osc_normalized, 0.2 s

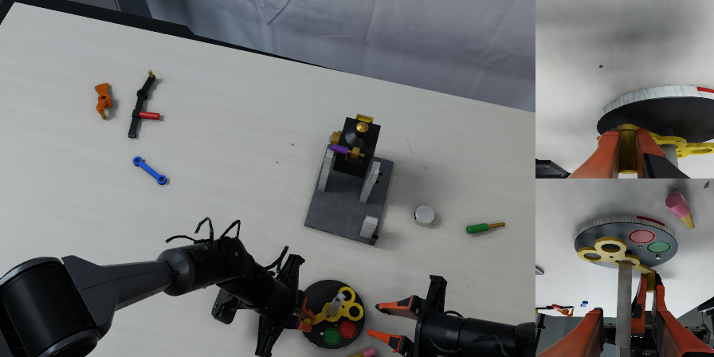R 239 -168 98, 10 76 -64, -99 13 0, 35. L 224 -54 36, -6 -61 -79, 100 -10 0, 11. Camera 68 -32 895, 41 10 -91, 25 -97 0

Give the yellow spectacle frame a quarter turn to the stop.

[0.002, -0.001, 0.001, 0.000, 0.000, 0.000, 0.30, 0.000, 0.001, -0.023, 0.000, 0.000, 0.000, 1.00]
